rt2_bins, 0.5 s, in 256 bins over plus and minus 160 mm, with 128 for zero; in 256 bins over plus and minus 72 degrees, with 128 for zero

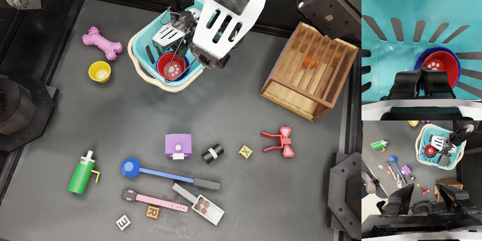R 126 -25 330, 5 17 -98, 96 -26 1, 70. L 254 66 46, -27 -14 -95, -85 50 17, 2. Camera -115 -29 700, 28 8 -96, 24 -97 -1

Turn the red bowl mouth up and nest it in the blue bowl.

0 143 187 128 162 119 127 0 130 130 147 129 128 128 203
